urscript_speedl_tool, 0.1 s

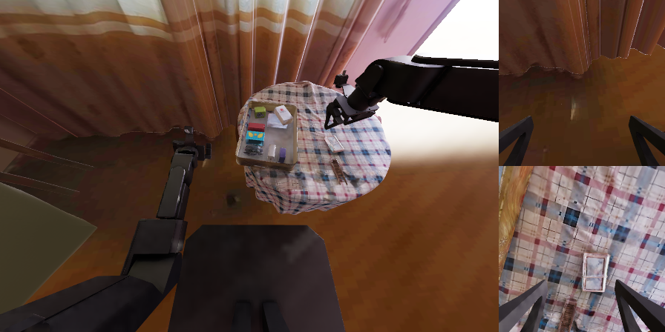R 291 330 351, -4 99 15, 96 -1 28, 69. L -237 500 398, -8 51 86, 99 14 1, 99. Base. Camera 418, 0 87 50, 100 0 0

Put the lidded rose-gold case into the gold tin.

speedl(in_tool([-0.094, 0.068, 0.108, 0.00, -0.06, 0.14]), a=5) # right
rq_move(75) # right
speedl(in_tool([0.000, 0.000, 0.000, 0.00, 0.00, 0.00]), a=5) # left
rq_move(2) # left
set_base([0.000, 0.000, 0.00])
